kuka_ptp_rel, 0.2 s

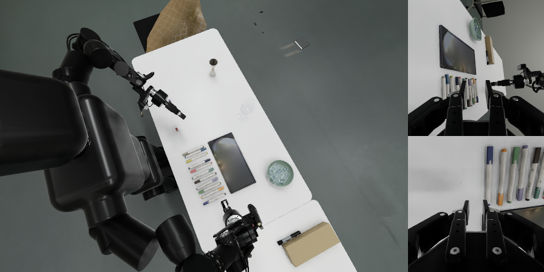R joints 93 -50 -55 72 -51 41 19, 320 -365 87, 0 26 -97, 2 97 26, 24. L joints -25 53 -15 -104 -126 1 23, 311 103 167, 49 -83 -28, -9 -36 93, 30. Camera 266 -243 1012, 11 25 -96, 91 -41 0

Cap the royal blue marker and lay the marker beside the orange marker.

END
